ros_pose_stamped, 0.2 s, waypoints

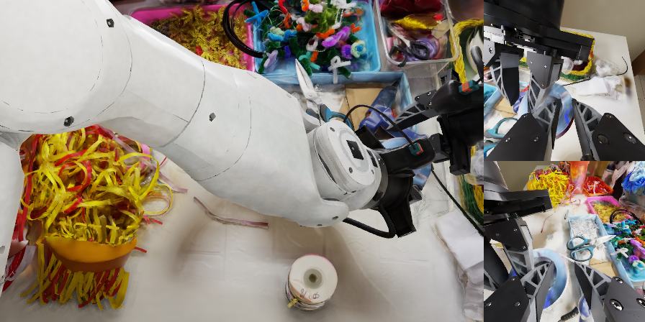R 405 -233 143, 0 67 -74, 100 0 0, 32. L 340 -245 142, 24 -65 -72, -94 -34 0, 16. Camera 93 -20 812, 37 2 -93, 5 -100 0
right_pose: {position: {x: 0.4048, y: -0.2335, z: 0.1429}, orientation: {x: -0.662, y: -0.658, z: -0.253, w: 0.253}}
right_gripper: {position: 0.0323}
left_pose: {position: {x: 0.3401, y: -0.2448, z: 0.1417}, orientation: {x: 0.759, y: -0.532, z: 0.307, w: 0.214}}
left_gripper: {position: 0.0159}

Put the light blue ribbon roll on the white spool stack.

right_pose: {position: {x: 0.4030, y: -0.2360, z: 0.1513}, orientation: {x: -0.663, y: -0.657, z: -0.254, w: 0.255}}
right_gripper: {position: 0.0332}
left_pose: {position: {x: 0.3426, y: -0.2446, z: 0.1428}, orientation: {x: 0.761, y: -0.530, z: 0.309, w: 0.214}}
left_gripper: {position: 0.0000}
